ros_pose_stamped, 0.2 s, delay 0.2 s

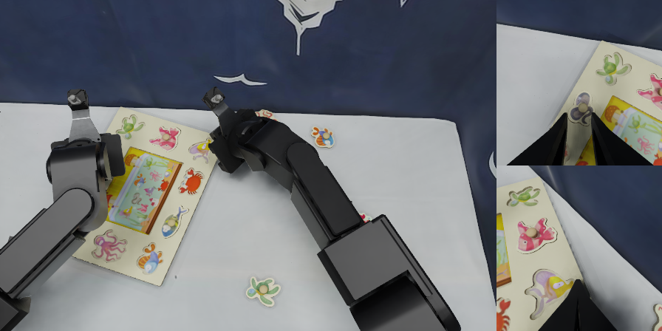R 543 54 22, 49 58 -66, 76 -65 0, 0. L 482 251 63, 60 19 -78, 22 -97 -7, 25. Camera 96 -21 747, 47 1 -88, 3 -100 0
right_pose: {position: {x: 0.5430, y: 0.0542, z: 0.0216}, orientation: {x: -0.826, y: -0.383, z: -0.376, w: 0.176}}
right_gripper: {position: 0.0000}
left_pose: {position: {x: 0.4816, y: 0.2513, z: 0.0629}, orientation: {x: -0.939, y: -0.094, z: -0.324, w: 0.069}}
left_gripper: {position: 0.0247}

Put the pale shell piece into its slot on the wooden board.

right_pose: {position: {x: 0.5420, y: 0.0534, z: 0.0189}, orientation: {x: -0.831, y: -0.379, z: -0.369, w: 0.171}}
left_pose: {position: {x: 0.4684, y: 0.2452, z: 0.0632}, orientation: {x: -0.940, y: -0.081, z: -0.325, w: 0.066}}
left_gripper: {position: 0.0256}
